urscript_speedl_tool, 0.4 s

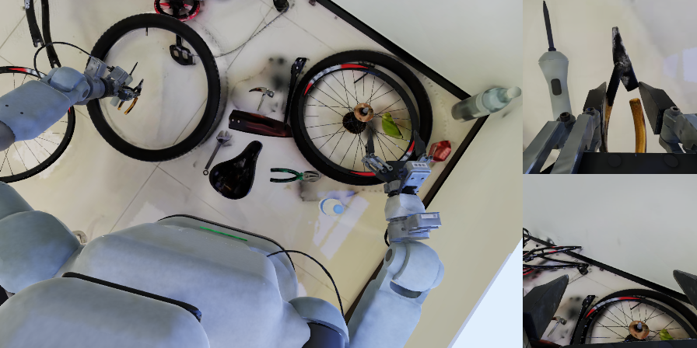R 301 682 133, 1 28 96, 100 0 -1, 101. L -472 1132 366, 25 94 24, 81 -7 -58, 33. Camera 1204, 1 100 5, 100 -1 0

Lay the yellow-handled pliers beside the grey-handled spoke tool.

speedl(in_tool([0.000, 0.000, 0.000, 0.00, 0.00, 0.00]), a=5) # right
rq_move(0) # right
speedl(in_tool([-0.014, -0.026, 0.050, 0.02, -0.01, -0.08]), a=5) # left
rq_move(255) # left
